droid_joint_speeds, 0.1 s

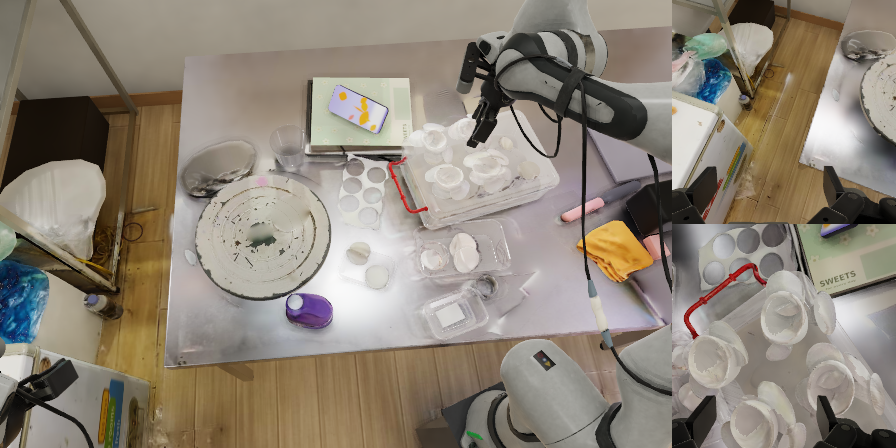R joints 99 -39 -110 -103 -28 109 -52, 565 -504 215, -4 21 -98, 75 -64 -17, 83. L joints 4 -64 8 -158 3 123 7, 349 374 415, 49 -1 -87, 2 -100 2, 90. Camera 122 17 1100, 37 -16 -92, -39 -92 0

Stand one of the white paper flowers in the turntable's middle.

[-0.40, 0.24, 0.23, -0.44, -0.10, 0.24, -0.12, 0.02, 0.00, 0.00, 0.00, 0.00, 0.00, 0.00, 0.00, 0.00]
